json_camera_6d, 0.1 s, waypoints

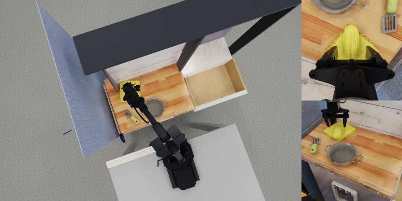R -87 -30 893, -1 9 100, -73 68 -7, 53. Camera 950, 1 -10 -100
{"arm": {"position": [-0.087, -0.030, 0.893], "rotation": [0.682, 0.729, -0.062, -0.731, 0.679, -0.066], "gripper": 0.053}}

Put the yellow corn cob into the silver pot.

{"arm": {"position": [-0.088, -0.028, 0.916], "rotation": [0.682, 0.729, -0.062, -0.731, 0.680, -0.059], "gripper": 0.053}}
